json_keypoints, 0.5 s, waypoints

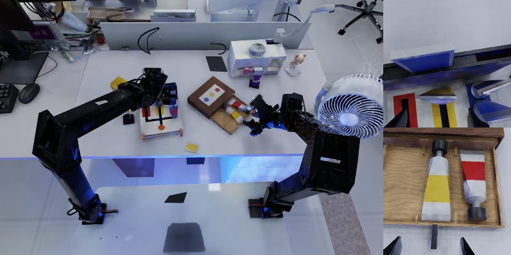R 330 -274 61, 49 49 -72, 70 -71 0, 49. L 410 97 122, 62 -2 -78, -4 -100 0, 50. Camera -121 -16 832, 48 -2 -88, -3 -100 1
{"right": {"points": [271.2, -332.7, 147.6, 306.2, -249.9, 61.0, 354.7, -299.0, 61.1]}, "left": {"points": [335.0, 99.6, 216.1, 408.3, 62.3, 122.0, 410.8, 132.2, 122.3]}}

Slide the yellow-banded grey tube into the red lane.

{"right": {"points": [271.1, -332.7, 147.6, 305.8, -249.5, 61.0, 355.0, -299.3, 61.2]}, "left": {"points": [353.8, 100.2, 192.2, 426.9, 61.8, 98.3, 429.9, 131.7, 98.2]}}
